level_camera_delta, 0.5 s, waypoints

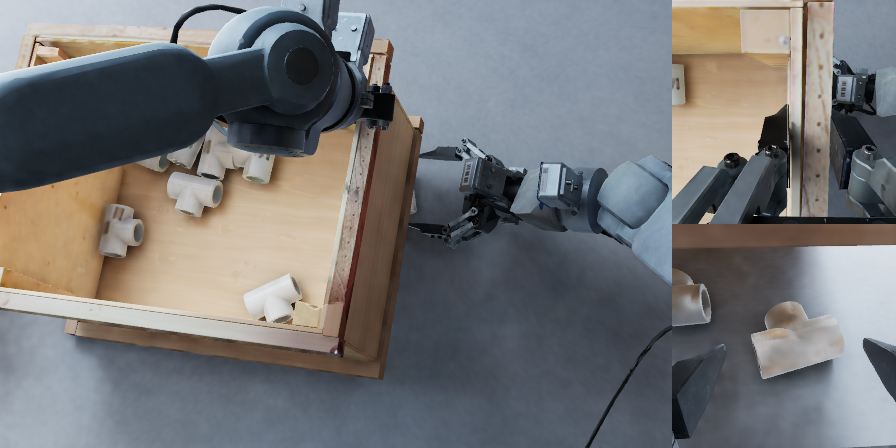R 99 1290 335, -81 55 20, 19 -6 98, 88. L 37 1010 339, 29 94 20, 95 -26 -15, 20. Camera 1330, 0 98 22, 100 0 0

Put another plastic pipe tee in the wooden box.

R480517508500501499500 L500500500500500500480
